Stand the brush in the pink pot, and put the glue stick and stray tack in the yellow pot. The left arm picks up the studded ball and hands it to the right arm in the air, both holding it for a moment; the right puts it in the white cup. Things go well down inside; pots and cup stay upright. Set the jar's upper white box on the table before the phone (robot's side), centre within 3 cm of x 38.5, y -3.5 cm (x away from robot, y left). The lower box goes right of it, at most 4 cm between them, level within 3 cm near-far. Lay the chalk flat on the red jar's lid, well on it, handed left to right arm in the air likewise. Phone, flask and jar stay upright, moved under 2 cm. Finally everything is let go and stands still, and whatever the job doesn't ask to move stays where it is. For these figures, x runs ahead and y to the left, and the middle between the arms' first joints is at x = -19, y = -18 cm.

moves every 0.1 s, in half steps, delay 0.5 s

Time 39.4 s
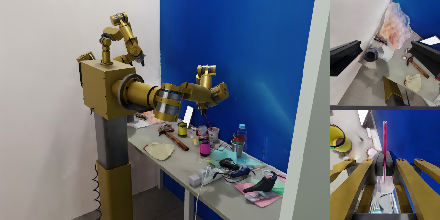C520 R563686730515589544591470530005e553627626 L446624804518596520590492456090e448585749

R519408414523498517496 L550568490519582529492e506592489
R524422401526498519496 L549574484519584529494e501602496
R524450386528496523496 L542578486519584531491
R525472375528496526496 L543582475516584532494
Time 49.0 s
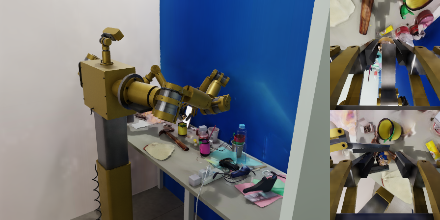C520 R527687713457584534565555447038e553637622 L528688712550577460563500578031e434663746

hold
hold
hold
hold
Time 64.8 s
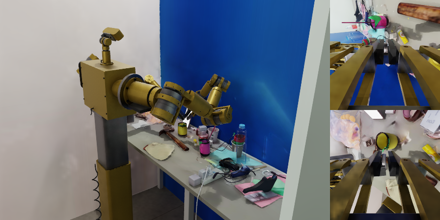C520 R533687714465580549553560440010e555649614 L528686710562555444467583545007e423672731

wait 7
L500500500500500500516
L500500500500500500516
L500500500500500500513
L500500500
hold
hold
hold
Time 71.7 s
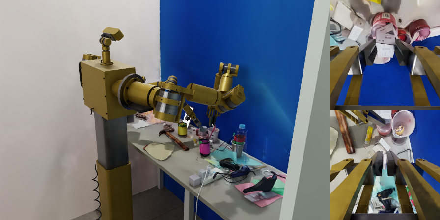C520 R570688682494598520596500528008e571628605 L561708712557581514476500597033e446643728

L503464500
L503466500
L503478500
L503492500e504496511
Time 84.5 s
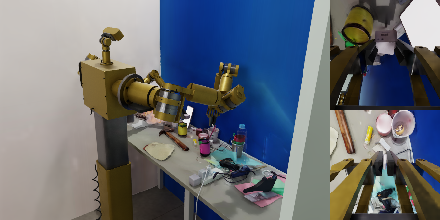C520 R570688682494598520596500528008e571628605 L533701751559576471544500590033e433662740

L498522499
L497544498
L492560497
L492568497e466536505
L494570495e464536508
L492576501
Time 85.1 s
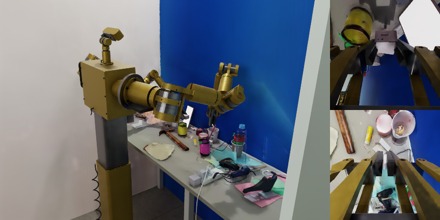C520 R570688682494598520596500528008e571628605 L533702752559576471544500590033e433662740

L494558501
L496540499
L497518500500500500514
L497504500500500500513e492508504
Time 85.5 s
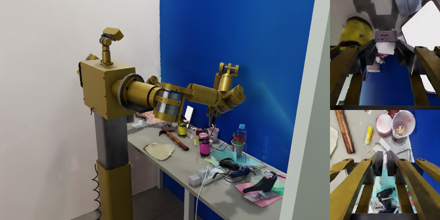C520 R570688682494598520596500528008e571628605 L533714752559575471544500590033e428667740

L500500500501500498512
hold
hold
hold
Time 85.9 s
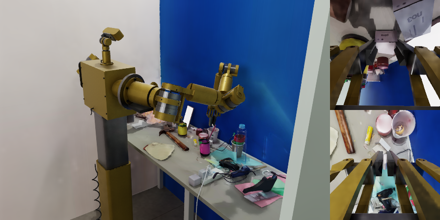C520 R570688682494598520596500528008e571628605 L532724751558576471544500590033e424671740

hold
hold
hold
hold
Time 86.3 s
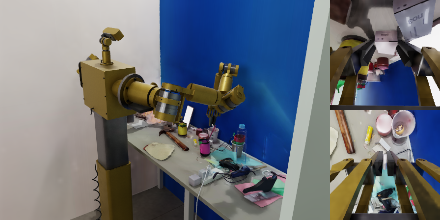C520 R570688682494598520596500528008e570628606 L532725751559576471544500590044e424672741

hold
R493514527500502500493 L499476502
R485530551500506500493 L500448500
R468534583497512500493 L489426512503500510500
R458532608497516500493 L479406525510500517500
R450548612499514502493 L470394537517500525508
R454566600497512500493 L460390550519500531508e572406561
R463564567497508500493 L465388554519502531509e568392563
R469550542 L464396555520500530505
R486528519 L475416541515500521500
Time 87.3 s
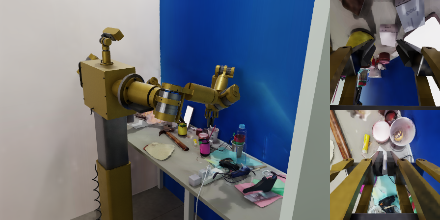C520 R568694694496598518598500519008e564627615 L528715752554579472545502589044e428667743

R490506503 L487438528509500514500
L492470514504500508500
L502486504
hold
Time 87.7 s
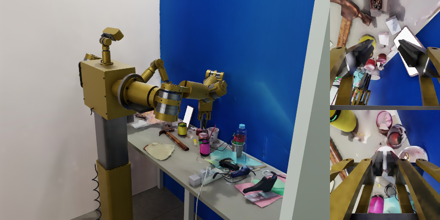C520 R561707712498598518599500511008e550623630 L519695761532593483545501589052e441649753

hold
hold
hold
R500514503
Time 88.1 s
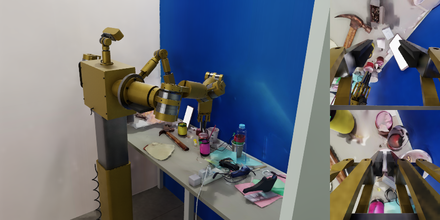C520 R561709713498598518599500511008e548623631 L515685766523597488545500589053e447636757

R501530506
R499530502
R497526498
R498520499
R498514499
R500506500
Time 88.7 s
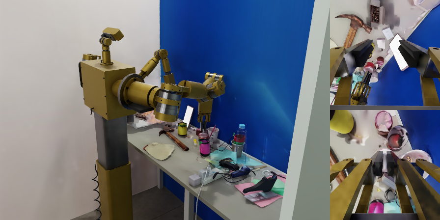C520 R561710714498598518599500511008e547623631 L515685766523597488545500589053e447636757

hold
R500500500500502500514
R500500500500502500510
R498502499500500500508
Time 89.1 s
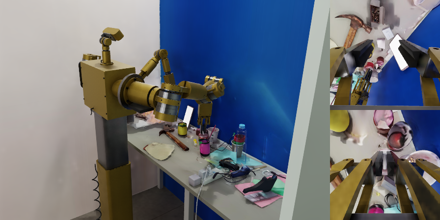C520 R561715714498598518599500511008e546625631 L515685766523597488545500589053e447636757

hold
hold
hold
hold
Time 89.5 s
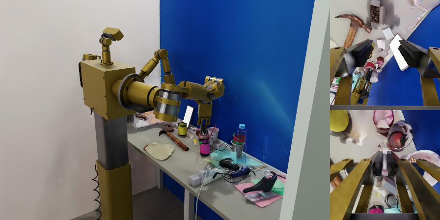C520 R561715714498598518599500511012e546625632 L515685766523597488545500589053e447636757

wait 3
R499478502500498500500
R499456502500496500500
R488468516506468495500
R473486530512442491500
R470506527510440490500
R472520524510444490500
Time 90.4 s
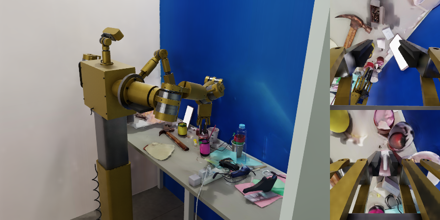C520 R560715714498598518599500511016e546625632 L515685766523597488545500589053e447636757

R483536510506470495500
R498550496501494498500
R501534496
R500510497
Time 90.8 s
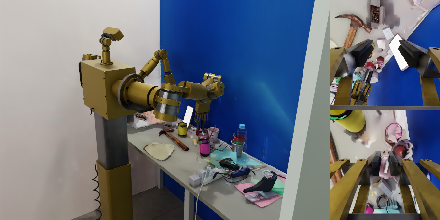C520 R557710718496597522592495539016e547625631 L515685766523597488545500589053e447636757

hold
hold
hold
R503516510
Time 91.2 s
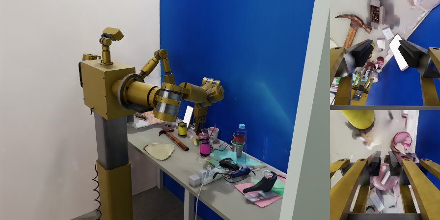C520 R553717721495597525582489556016e546630630 L515685766523597488545500589053e447636757

R509532519
R502530511
R494526505
R499516502
R500502500
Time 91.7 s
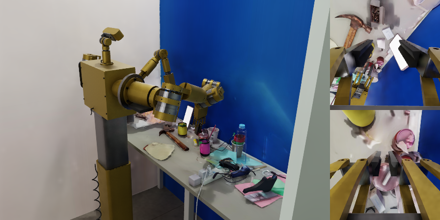C520 R554719720495597525582490556016e545630631 L515685766523597488545500589053e447636757

R503498500
R503500500
hold
hold
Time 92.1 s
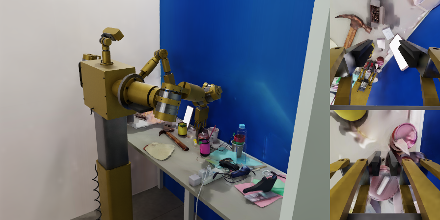C520 R555725722496597525582489556016e542628633 L515685766523597488545500589053e447636757

hold
hold
R500500500
R498502499
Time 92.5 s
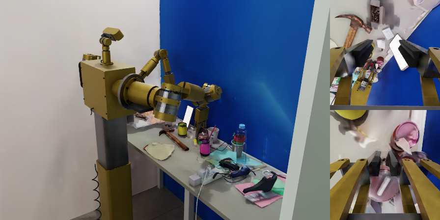C520 R555725722495597524582490557016e542628633 L515685766523597488545500589053e447636757

R497504498
R497504498
R498504496
R500504497
R498506499
R498504499
R498504499
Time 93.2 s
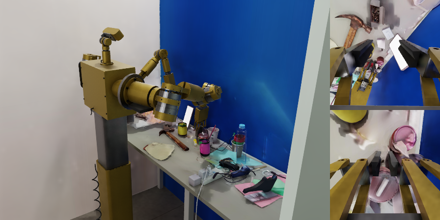C520 R555725723496597526582489557016e542628633 L515685766523597488545500589053e447636757

R500506500
R500504500
R498504499
R500500500
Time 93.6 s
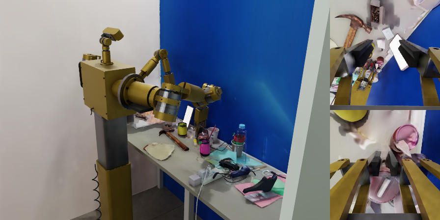C520 R555725723495597525582489557016e542629633 L515685766523597488545500589053e447636757

hold
hold
hold
R500498500
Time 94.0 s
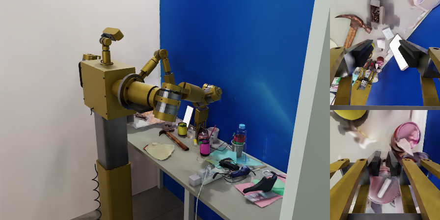C520 R555726722495597525582489556016e542629633 L515685766523597488545500589053e447636757

hold
R501498498500500500483
R501500498500500500483
R500500500500500500493e496490505
Re495490506
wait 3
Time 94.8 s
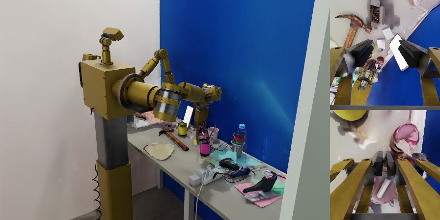C520 R555726723495597525582489557004e542629633 L515685766523597488545500589053e447636757

hold
hold
hold
hold
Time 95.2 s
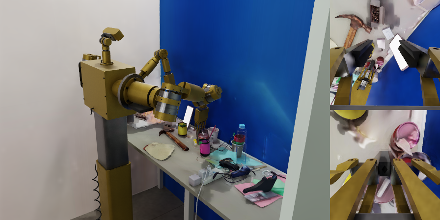C520 R555726722496597525582489557000e543629633 L515685766523597488545500589053e447636757

hold
R500500500500500500516e495490506
R500500500500500500516e495490506
R506498499498500499514
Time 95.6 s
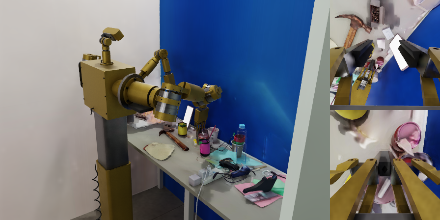C520 R555726722495597525582489557000e543629633 L515685766523597488545500589053e447636757

hold
R496498502e497504500
Re498506499
hold
R501484498
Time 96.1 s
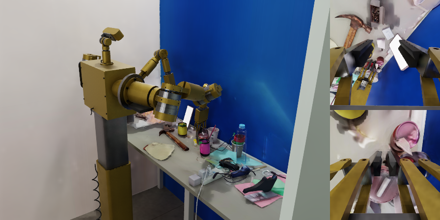C520 R556726722496597525582489556013e543628633 L515685766523597488545500589053e447636757

R501468498
R505464494
R508462489
R509480494
